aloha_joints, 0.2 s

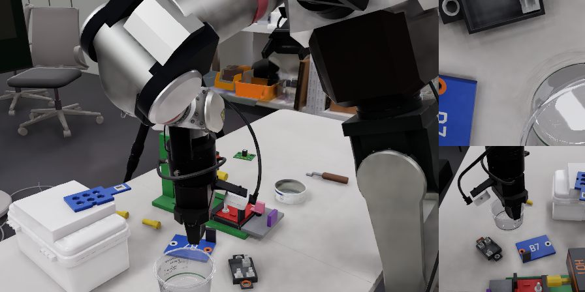R joints -10 -44 -15 -125 67 -90 30, 218 -145 384, -10 91 -40, 99 7 -8, 86. L joints -25 71 -57 -125 -141 -61 -6, 164 259 115, 0 -6 -100, -52 85 -5, 57. Camera -308 795 590, 56 -73 -39, -79 -61 0
[-0.429, 1.242, -0.997, -2.187, -2.457, -1.070, -0.111, 0.66, -0.168, -0.775, -0.268, -2.174, 1.164, -1.567, 0.518, 1.00]

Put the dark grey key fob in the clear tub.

[-0.268, 1.296, -0.908, -2.139, -2.491, -0.988, -0.042, 0.53, -0.168, -0.775, -0.268, -2.174, 1.164, -1.567, 0.518, 1.00]
